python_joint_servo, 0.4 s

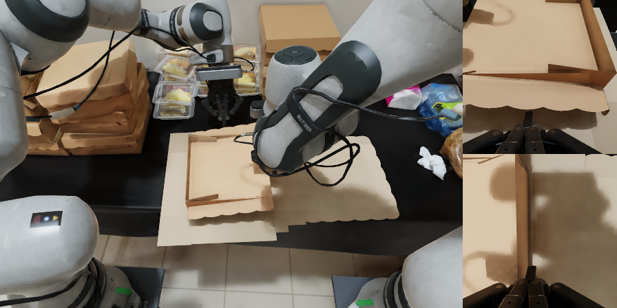R joints 17 1 19 -158 0 159 30, 314 -77 85, 0 1 -100, 10 -99 -1, 0. L joints 14 58 -43 -84 16 95 142, 489 66 64, -64 -8 -77, -10 99 -2, 0. Camera -101 -5 724, 59 5 -81, 5 -100 -3
right.servo_j([0.303, 0.016, 0.332, -2.757, -0.003, 2.773, 0.523])
right.gripper.move(0.000)
left.servo_j([0.242, 1.020, -0.756, -1.470, 0.279, 1.662, 2.485])
left.gripper.move(0.000)

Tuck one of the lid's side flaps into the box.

left.servo_j([0.264, 0.983, -0.745, -1.594, 0.303, 1.763, 2.470])
